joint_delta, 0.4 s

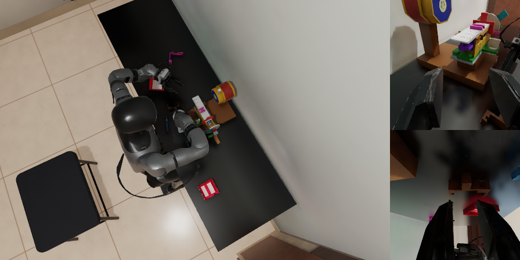R joints -92 -19 95 -5 -87 -27 16, 201 122 57, 10 60 -79, -99 16 0, 24. L joints -3 75 -31 17 -73 -40 -58, 252 200 121, 54 -84 -9, -84 -54 0, 47. Camera 87 -322 1257, 12 25 -96, 90 -44 0

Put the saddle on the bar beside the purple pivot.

R505504503500493504499501 L500500500500500500500501
